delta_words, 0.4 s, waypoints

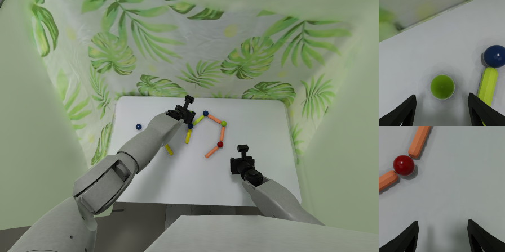R 227 919 210, -6 79 61, 100 0 10, 54. L -16 931 471, 31 79 53, 87 -1 -50, 58. Base. Head 0 66. Camera 984, -1 92 39, 100 1 0

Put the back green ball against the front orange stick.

R right 1 cw 1 open 1 L right 8 down 17 away 10 tipaway 0 open 1 B500500500 E500500
